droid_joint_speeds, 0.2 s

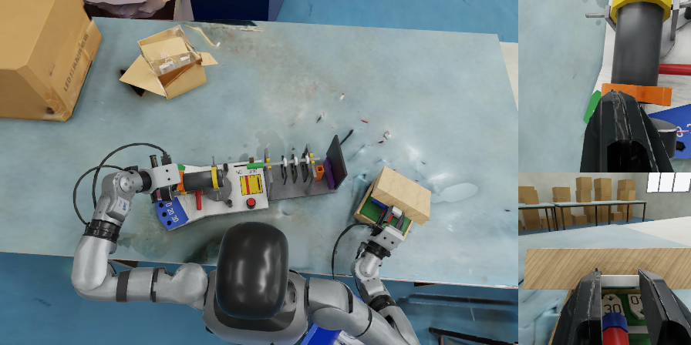R joints 25 -59 13 -18 42 -39 -50, 236 -350 143, 87 -48 10, -49 -87 0, 26. L joints -111 114 -103 -10 -43 6 -53, 281 242 168, 48 -45 -76, -88 -30 -38, 0. Camera -30 9 983, 38 1 -92, 8 -100 2

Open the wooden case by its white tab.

[-0.24, -0.59, -0.34, -0.05, 0.87, 0.36, 0.16, 0.76, 0.00, 0.00, -0.01, 0.02, 0.00, -0.02, 0.00, 0.99]
